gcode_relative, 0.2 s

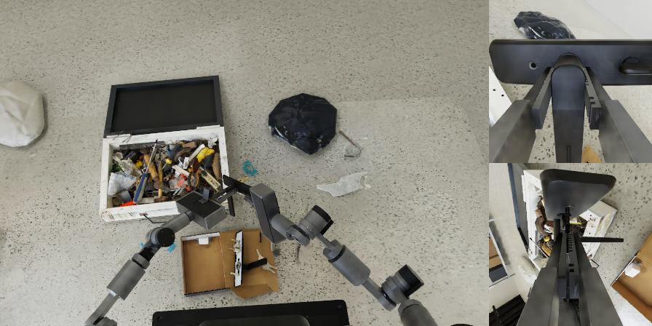R 503 -16 241, 64 39 -66, -64 -21 -74, 2. L 562 38 183, 59 -75 -31, -58 -66 48, 22. Camera 15 8 1428, 46 -1 -89, -5 -100 -1

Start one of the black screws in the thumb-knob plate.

T1 G91 G1 X0.9 Y-1.1 Z-1.6 A0.5 B0.2 C0.4 S0.0
T2 G91 G1 X0.0 Y0.0 Z0.0 A0.0 B0.0 C0.0 S0.0
